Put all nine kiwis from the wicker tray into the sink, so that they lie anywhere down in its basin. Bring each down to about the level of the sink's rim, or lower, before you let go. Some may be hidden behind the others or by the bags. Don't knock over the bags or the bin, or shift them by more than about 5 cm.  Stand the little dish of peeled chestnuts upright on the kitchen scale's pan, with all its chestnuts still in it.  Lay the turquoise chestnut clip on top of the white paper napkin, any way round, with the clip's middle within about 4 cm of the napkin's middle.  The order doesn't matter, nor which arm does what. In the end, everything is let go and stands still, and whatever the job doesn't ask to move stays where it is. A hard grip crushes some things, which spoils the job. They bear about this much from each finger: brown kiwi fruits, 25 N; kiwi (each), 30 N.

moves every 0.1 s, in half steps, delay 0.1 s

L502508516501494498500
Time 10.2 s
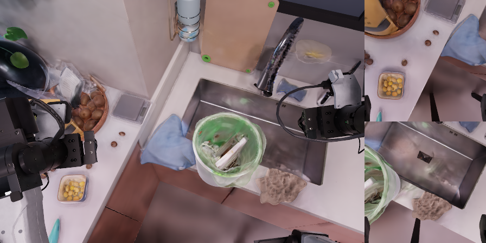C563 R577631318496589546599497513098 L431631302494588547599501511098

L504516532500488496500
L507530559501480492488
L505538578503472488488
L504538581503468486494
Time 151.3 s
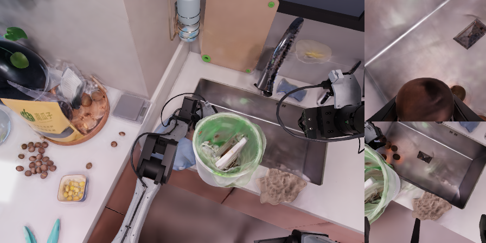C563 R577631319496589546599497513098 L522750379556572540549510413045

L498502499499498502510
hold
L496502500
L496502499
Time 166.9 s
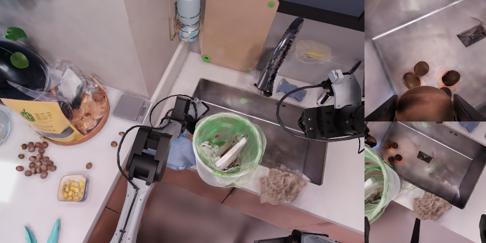C563 R577631319496589546599497513098 L513743375550575542565498424048

L537496532514518502500
L531482534514514502500
L526472532515510500500
L521466532515506500500
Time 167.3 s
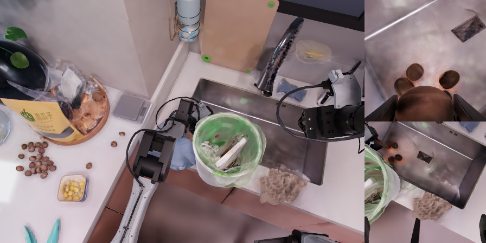C563 R577631319496589546599497513098 L517751375553576537558499419048

L519466533515504500500
L519466533515504500500
L519464533516502498500
L519464533516502498500
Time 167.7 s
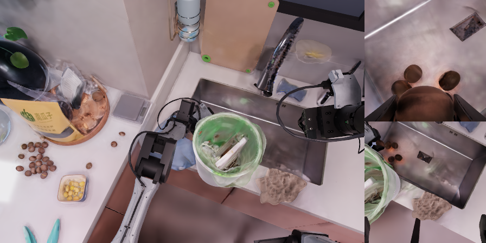C563 R577631319496589546599497513098 L518754375554576536556499417048

L521462534516502498500
L519456538518502499500
L515450536516502498500
L514446536515500500500
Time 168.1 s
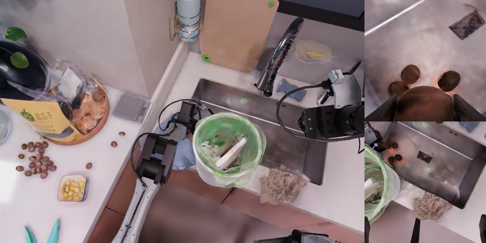C563 R577631319496589546599497513098 L519757375555576535555499417048

L514444536515500500500
L512444535515500500500
L512446535515500500500
L511450532515498500500
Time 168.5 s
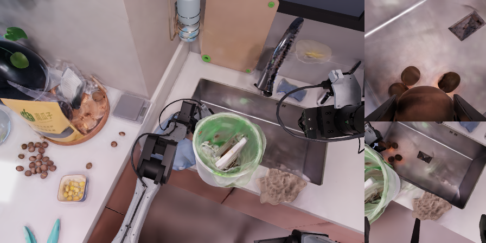C563 R577631319496589546599497513098 L520756376555575535555499416048

L506454528513498499500
L504462523511498500500
L502462522509498499500
L503464520509498499500
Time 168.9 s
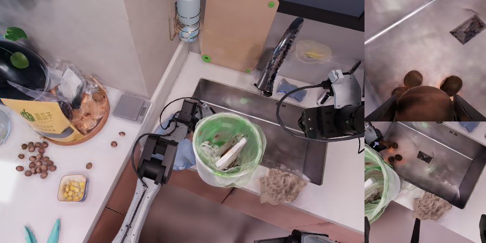C563 R577631319496589546599497513098 L520755377555575537554501416048

L501466518507498499500
L501476513
L499494502
L496512494
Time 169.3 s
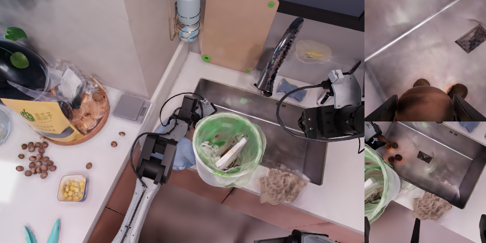C563 R577631319496589546599497513098 L521749381556572541555505417048

L496520490
L496518490
L496518490
L497518490
L497514492
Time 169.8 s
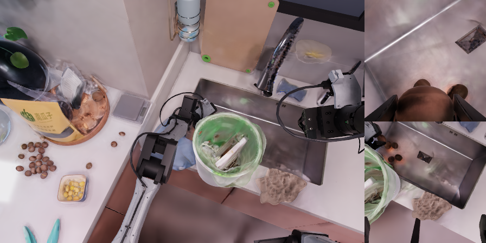C563 R577631319496589546599497513098 L521749380555572541555505417048

L498512495
L498512495
L498510495
L498512495497500501516
L498510495497500501516
L498510495497500501510
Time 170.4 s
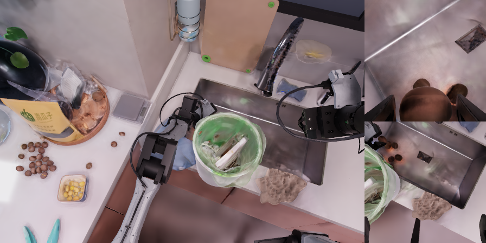C563 R577631319496589546599497513098 L521749380555572541555505417059

L498510495
L498510495
L498510495
L496490499
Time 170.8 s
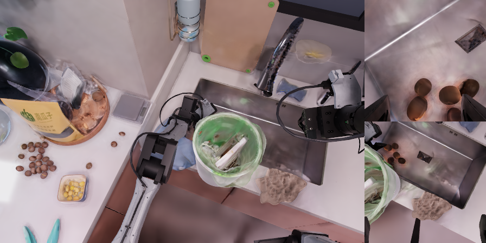C563 R577631319496589546599497513098 L521749380555573541555505417064

L494468500
L480426501498498499500
L471380503501494496500
L451330510508482490500
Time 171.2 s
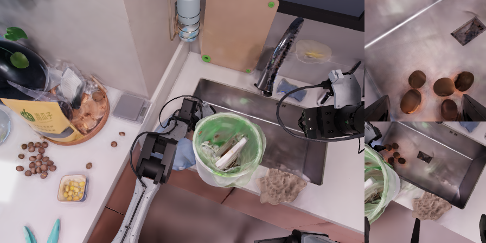C563 R577631319496589546599497513098 L519751376554576536555501417064

L461338532515484489500
L449338531519476486500
L434356519517468485500
L413368486508462486500
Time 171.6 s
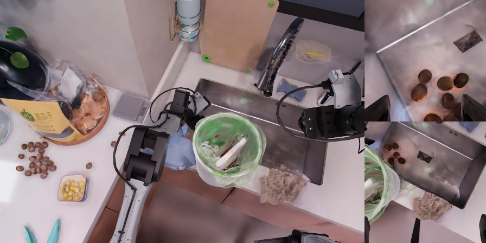C563 R577631319496589546599497513098 L512732376553574542562500422064

L403352493510456485495
L434368519519466486495
L434362519519466486500
L427370509517460485500
